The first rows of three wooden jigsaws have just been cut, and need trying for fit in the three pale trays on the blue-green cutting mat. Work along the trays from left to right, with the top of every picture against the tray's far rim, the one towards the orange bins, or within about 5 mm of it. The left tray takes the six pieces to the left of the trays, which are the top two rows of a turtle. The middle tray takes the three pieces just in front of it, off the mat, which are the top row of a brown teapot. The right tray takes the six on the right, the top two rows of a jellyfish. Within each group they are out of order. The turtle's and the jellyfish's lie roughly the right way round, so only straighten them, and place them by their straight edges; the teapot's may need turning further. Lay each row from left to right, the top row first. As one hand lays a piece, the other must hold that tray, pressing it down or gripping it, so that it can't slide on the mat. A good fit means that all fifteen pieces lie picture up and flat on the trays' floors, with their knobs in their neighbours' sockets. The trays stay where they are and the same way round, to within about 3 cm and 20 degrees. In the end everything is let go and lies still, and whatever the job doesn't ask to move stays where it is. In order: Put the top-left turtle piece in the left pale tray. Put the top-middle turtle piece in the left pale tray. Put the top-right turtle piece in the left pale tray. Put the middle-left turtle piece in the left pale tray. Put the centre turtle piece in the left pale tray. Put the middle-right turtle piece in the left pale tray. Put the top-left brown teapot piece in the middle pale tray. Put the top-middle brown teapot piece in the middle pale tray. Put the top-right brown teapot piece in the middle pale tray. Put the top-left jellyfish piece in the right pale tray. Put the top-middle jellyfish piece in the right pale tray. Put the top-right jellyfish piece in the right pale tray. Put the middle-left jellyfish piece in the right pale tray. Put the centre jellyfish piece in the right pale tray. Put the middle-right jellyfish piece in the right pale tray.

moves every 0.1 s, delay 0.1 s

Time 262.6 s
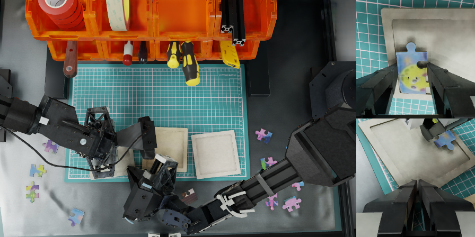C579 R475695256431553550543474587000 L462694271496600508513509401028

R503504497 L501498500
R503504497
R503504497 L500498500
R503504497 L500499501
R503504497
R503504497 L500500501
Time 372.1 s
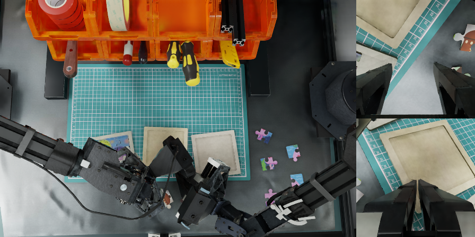C579 R505690256436555554546472584000 L484690249500600503557503418041

R512487506500503503500 L506504486498496501500
R510487505499502503500 L505503487498497501500
R507488505499501503500 L505502489
R505488505499502502500 L505502491499498500500
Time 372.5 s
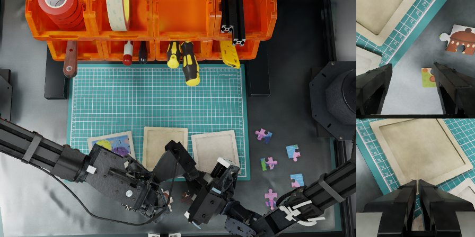C579 R510690256437555555548472583000 L485691245499600501561502420041

R505488505499502502500 L504502491499498500500
R505488505500502503500 L504503491499498500500
R505488505500502503500 L504502491499498500500
R502488505 L503502494
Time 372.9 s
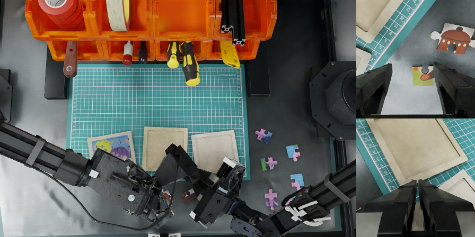C579 R513690256437555556549472583000 L486692243499600500563501422041

R499488505 L503501496
R497488505 L503501498
R497489505 L502501498
R497489505 L502501498
R497489505 L502501498
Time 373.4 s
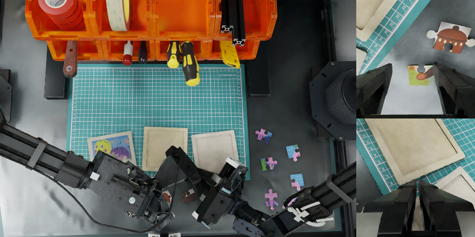C579 R513689256437555556549472583000 L486692242499600500563501423041

R497491504
R497494504
R497497503
R498498503
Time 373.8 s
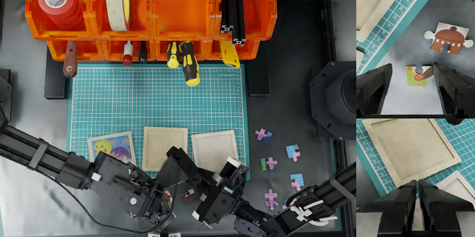C579 R513687256437554556550473583000 L487692242499600500563501423041

R498499502
hold
hold
hold
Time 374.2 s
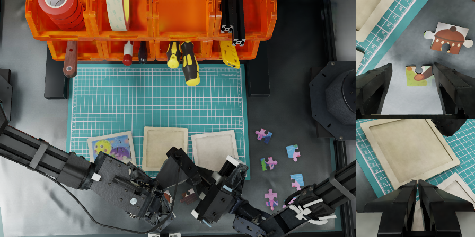C579 R513687257437554556550473582000 L487692242499600500563501423041

hold
L499502497
L499503493500499500500
L498505492
L498506493
L500504496
L501503498
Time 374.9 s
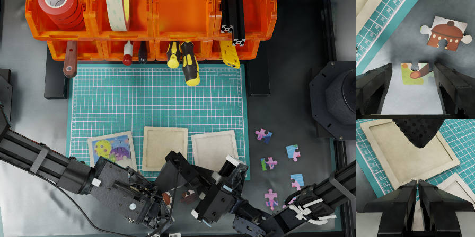C579 R513687257437554556550473582000 L486694239498600500564501423041

L501503499
L500504499
L500505500
L499506501
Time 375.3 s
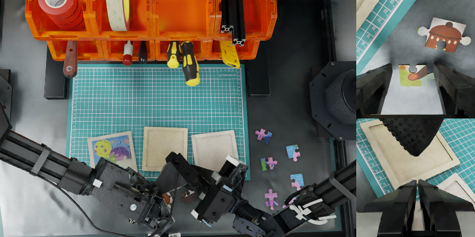C579 R513687257437554556550473582000 L486695239499600500564501423041

L498506501
L497506502
L497505502
L497505502
